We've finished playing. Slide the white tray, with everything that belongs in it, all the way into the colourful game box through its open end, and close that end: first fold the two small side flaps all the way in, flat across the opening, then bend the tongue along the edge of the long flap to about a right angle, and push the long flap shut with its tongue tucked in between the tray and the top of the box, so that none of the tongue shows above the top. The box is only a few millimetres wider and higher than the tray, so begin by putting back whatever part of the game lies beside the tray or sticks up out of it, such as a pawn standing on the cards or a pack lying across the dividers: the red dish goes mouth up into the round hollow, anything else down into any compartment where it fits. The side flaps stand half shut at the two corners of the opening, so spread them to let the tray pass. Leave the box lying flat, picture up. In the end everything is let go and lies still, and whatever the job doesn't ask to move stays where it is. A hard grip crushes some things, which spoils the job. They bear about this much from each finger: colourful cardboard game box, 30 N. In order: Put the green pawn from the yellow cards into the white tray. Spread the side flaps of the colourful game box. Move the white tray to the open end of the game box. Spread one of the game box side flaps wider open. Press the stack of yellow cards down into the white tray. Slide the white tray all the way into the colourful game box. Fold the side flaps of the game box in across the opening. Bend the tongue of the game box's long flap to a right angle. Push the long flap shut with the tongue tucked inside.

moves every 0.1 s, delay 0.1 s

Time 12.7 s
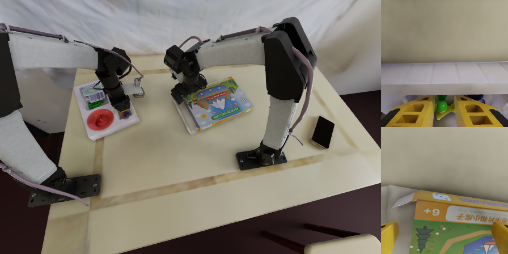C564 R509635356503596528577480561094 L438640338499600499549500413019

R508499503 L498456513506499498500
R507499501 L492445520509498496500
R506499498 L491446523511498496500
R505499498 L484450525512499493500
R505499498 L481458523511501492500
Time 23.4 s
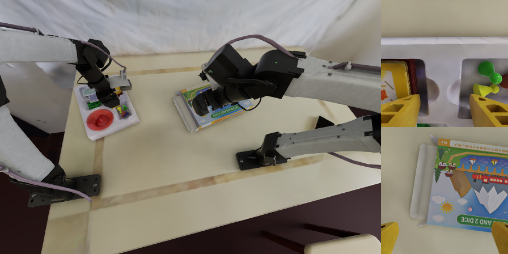C564 R524605327474586543583498555094 L427639344508600504550499413049

R498506494497497500500
R498505494497498500500
R498503496497498500500
R498502497
R499502498
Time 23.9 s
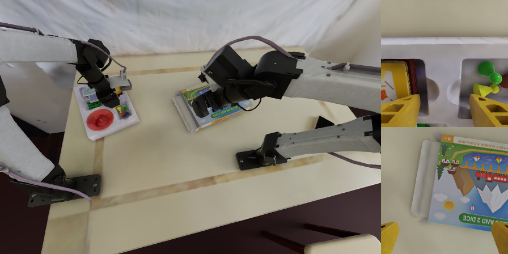C564 R524606326473587541582499557094 L427639344508600504550499413049

hold
hold
hold
L500500500500500500460
L500500500500500500460
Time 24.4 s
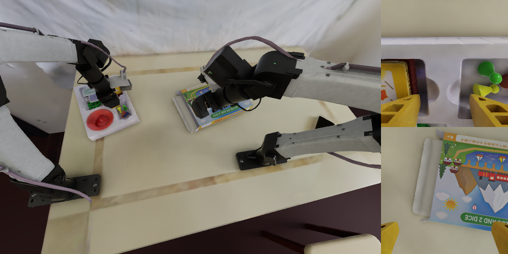C564 R524606325473588540581499558094 L427639344508600504550500413040

L500500500500500499471
L500500500500500500471
L501500500500500500471
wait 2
L501492506503500499490
L502484511506500499490
L502477511506500499490
L502470510506500499490
L507451509506493498490
